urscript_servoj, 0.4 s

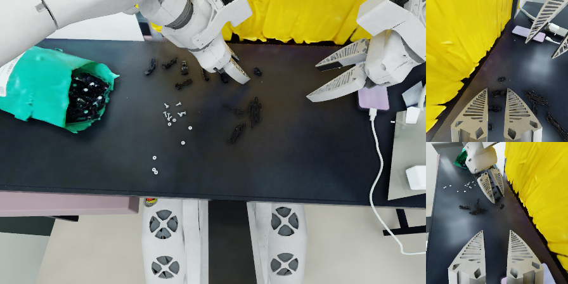R joints -40 -60 -48 -100 20 -47 61, 554 -196 70, 19 46 -87, 92 -38 0, 69. L joints 16 24 80 -68 -40 47 -37, 625 -37 21, 18 -47 -87, -93 -37 1, 50. Camera 236 29 549, 37 0 -93, -3 -100 -1
servoj([-0.6994, -1.0536, -0.8312, -1.7492, 0.3553, -0.8123, 1.0570]) # right
rq_move(108) # right
servoj([0.2829, 0.4212, 1.3964, -1.1884, -0.7015, 0.8116, -0.6476]) # left
rq_move(149) # left

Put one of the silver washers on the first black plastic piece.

servoj([0.2685, 0.4592, 1.3868, -1.2541, -0.7126, 0.8424, -0.6498]) # left
rq_move(146) # left
